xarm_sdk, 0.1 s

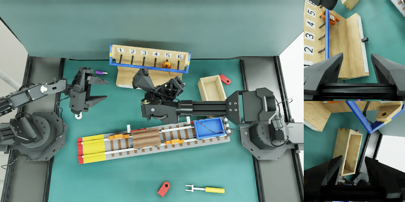R 147 -83 204, 59 -55 -59, 29 -54 79, 36. L 127 180 228, 19 -83 -53, -78 20 -60, 46. Camera -198 26 1035, 33 -2 -94, -1 -100 1
right.set_servo_cartesian([146.8, -82.9, 203.9, 126.7, -9.1, 40.5])
right.set_gripper_position(442)
left.set_servo_cartesian([127.1, 179.8, 228.2, -131.5, -37.2, -139.0])
left.set_gripper_position(559)

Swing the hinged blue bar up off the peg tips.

right.set_servo_cartesian([147.8, -79.8, 202.2, 122.2, -9.2, 46.5])
right.set_gripper_position(432)
left.set_servo_cartesian([120.7, 156.6, 248.3, -125.5, -35.9, -143.0])
left.set_gripper_position(576)
